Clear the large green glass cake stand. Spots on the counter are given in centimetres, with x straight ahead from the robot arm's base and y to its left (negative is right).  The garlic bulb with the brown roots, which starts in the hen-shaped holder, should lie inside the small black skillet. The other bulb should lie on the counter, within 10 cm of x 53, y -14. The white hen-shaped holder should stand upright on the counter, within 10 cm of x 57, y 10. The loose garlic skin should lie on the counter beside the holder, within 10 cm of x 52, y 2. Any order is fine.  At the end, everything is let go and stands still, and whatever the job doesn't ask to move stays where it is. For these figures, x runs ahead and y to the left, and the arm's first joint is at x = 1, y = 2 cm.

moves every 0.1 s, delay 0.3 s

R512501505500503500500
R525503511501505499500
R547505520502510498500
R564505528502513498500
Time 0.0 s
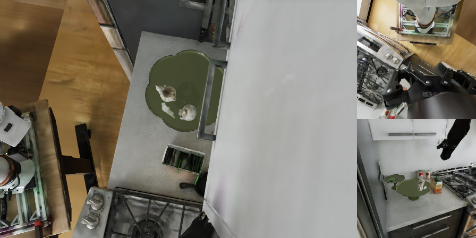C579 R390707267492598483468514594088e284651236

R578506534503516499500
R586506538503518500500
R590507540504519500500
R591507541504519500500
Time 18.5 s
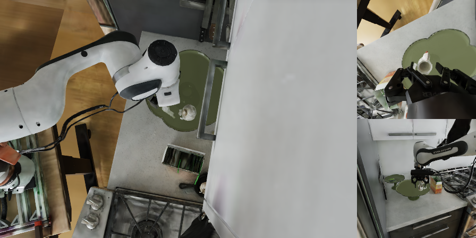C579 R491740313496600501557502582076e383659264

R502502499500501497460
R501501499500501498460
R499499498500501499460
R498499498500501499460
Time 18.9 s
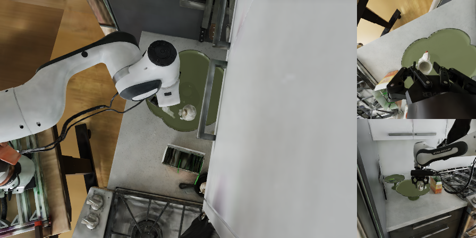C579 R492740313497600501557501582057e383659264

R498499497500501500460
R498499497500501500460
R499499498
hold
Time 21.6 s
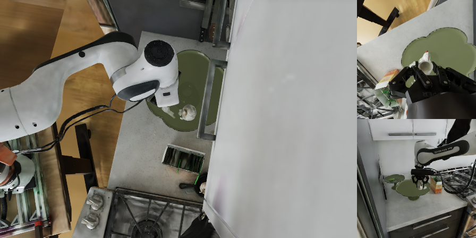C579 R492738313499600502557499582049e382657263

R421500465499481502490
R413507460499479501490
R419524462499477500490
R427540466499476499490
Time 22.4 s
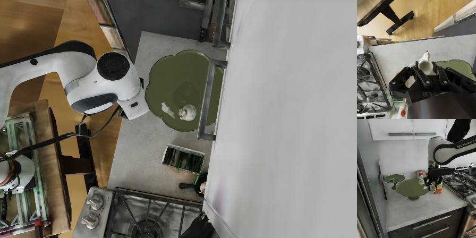C579 R464735301497600500528501596049e357641256

R496552496500490499490
R500541497500493499490
R502530498499494499490
R503524498499495499490
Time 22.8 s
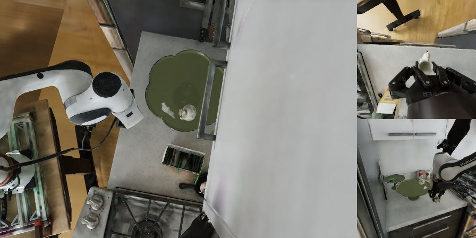C579 R457756299497600500514500599049e356641255

R503519497499495499490
R503516497499495499490
R502512497498495498490
R502508496498495498490
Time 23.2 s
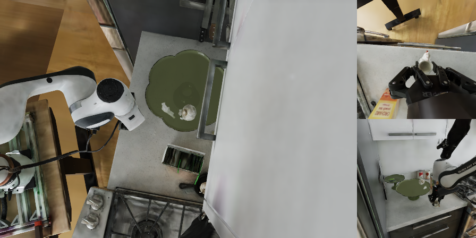C579 R456764299497600501513499599049e359642256

R502506496498495499490
R502505496498495499490
R502505496498495499490
R502505496498496499490
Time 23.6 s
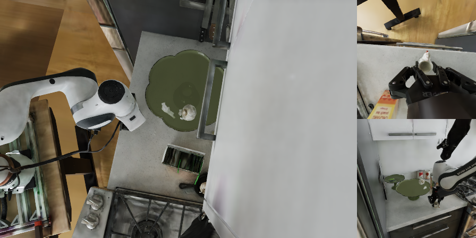C579 R457766299497600502512499599049e361643256

R501505497498496499490
R501504499
R500502500
hold
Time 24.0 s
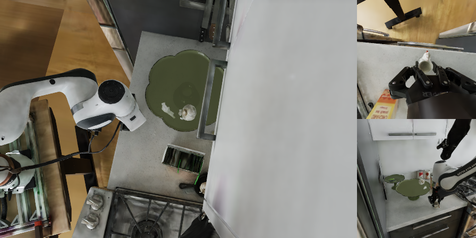C579 R457767298497600501511500599049e361643256

hold
hold
hold
R500499500500501500516
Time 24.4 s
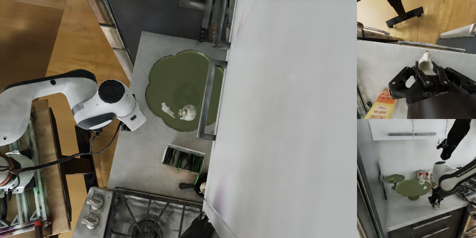C579 R457768298498600499508501600049e361643256

R500499500500501500516
R500499500500501500516
R500499500500501500510
R500484500
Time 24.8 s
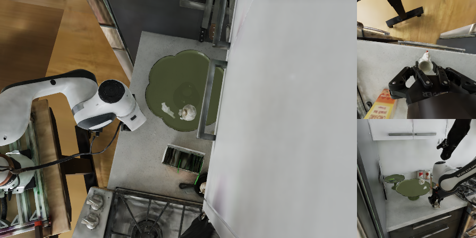C579 R457768298498600499508501600051e361643256

R499470500
R502445500500501498500
R501425500500500497500
R515416499500500495510
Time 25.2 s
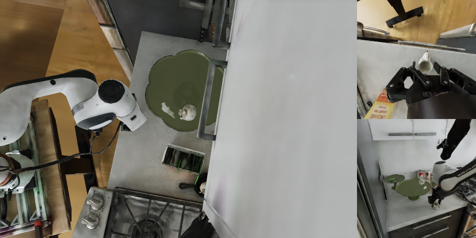C579 R458767298499600500508500600065e360643256

R528416499499500494510
R548431498499500494512
R564446496499499495500
R578465496499499497508
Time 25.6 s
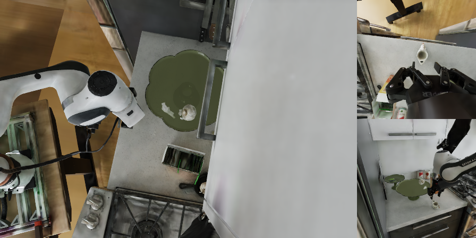C579 R462747298506600500508500600071e354640255

R588479496498499498500
R590490498498499499506
R588496500498499499500
R571499502499499500500
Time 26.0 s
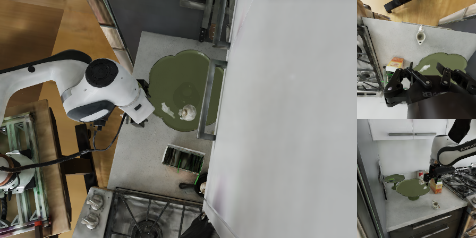C579 R479728297516599500508499600082e357641254

R555499503499499500500
R533500503
R517499503
R507499503498499503500
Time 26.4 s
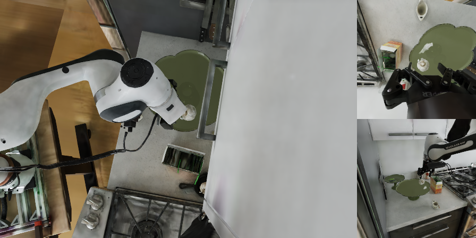C579 R502726296520598500509499600086e373649257

R502500502498499503500
R500501502498499503500
R500502503
R500502502
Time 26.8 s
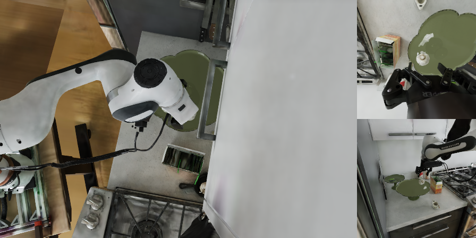C579 R508725297521598500509498600086e379653257

R501502501
hold
hold
hold
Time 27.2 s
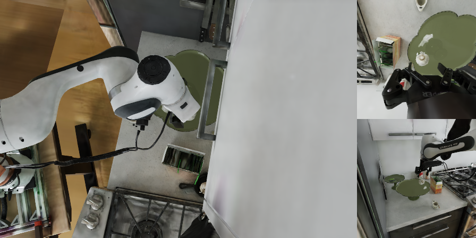C579 R508725297519598499508500600086e380654258

hold
hold
hold
hold
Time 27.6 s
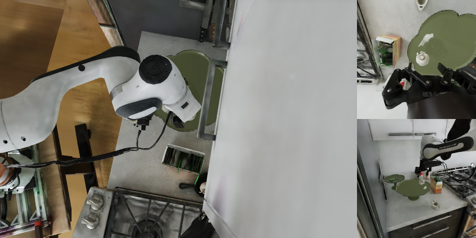C579 R508726297518598498508500600086e381655259

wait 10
R501510500500499500500
R503520501500498500500
R505528501
R510533501
R513533501
R514532500501498498500
R514528500501498497500
R513524499501499497500
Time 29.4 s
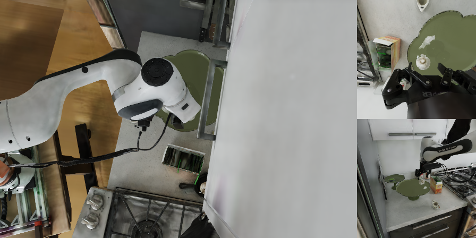C579 R508732297517599498507501600086e382656259

R511518499
R510514499
R509508499
R509505499
